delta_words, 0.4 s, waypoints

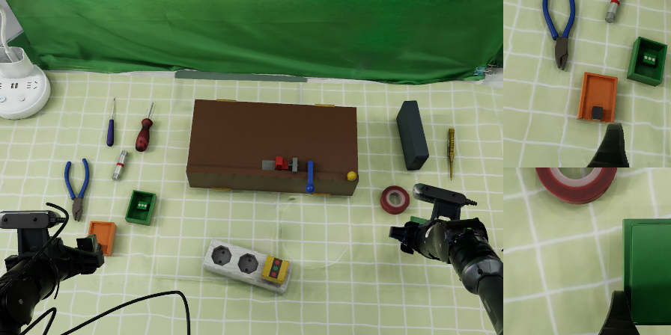R 314 974 296, 4 97 26, 97 2 -23, 42. L -281 838 253, 12 79 60, 99 -16 1, 58. Camera 1027, 0 91 42, 100 0 0

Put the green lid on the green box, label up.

R left 79 up 79 near 29 tipnear 8 cw 11 tipleft 24 close 6 L right 75 up 32 near 16 tipnear 3 ccw 8 tipright 29 open 5
